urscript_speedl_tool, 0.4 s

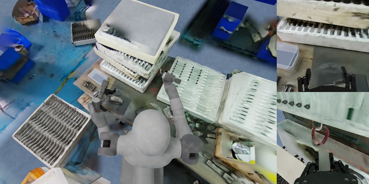R 239 1141 681, 2 82 58, -35 55 -76, 23. L -242 1115 525, 25 57 78, 95 2 -32, 71. Camera 1312, 0 92 40, 100 0 0

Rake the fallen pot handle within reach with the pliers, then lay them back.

speedl(in_tool([0.029, -0.082, 0.101, -0.05, 0.02, 0.07]), a=5) # right
rq_move(255) # right
speedl(in_tool([0.000, 0.000, 0.000, 0.00, 0.00, 0.00]), a=5) # left
rq_move(0) # left
